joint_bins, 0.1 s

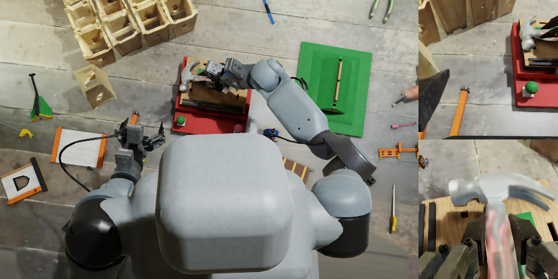R joints -43 71 -14 66 0 -15 -41, 465 36 102, 22 67 -71, 95 -32 -1, 26. L joints 114 -75 -29 -122 -10 16 1, 300 199 236, 80 -14 -59, -16 -99 3, 101. Camera 13 18 1544, 17 -1 -99, -3 -100 0

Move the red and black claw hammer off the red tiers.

126 125 131 135 130 125 129 0 128 128 128 128 128 128 128 255
